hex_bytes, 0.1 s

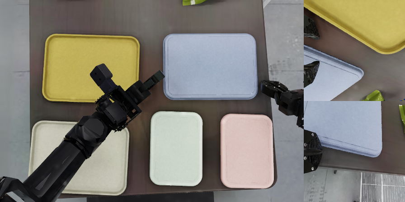R 375 997 163, -32 79 52, 95 24 21, 4. L 27 988 178, 49 71 50, 59 -70 41, 43. Camera 851, 1 99 10, 100 -1 0

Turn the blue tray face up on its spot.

800800800800800800F7380080080080080080087C
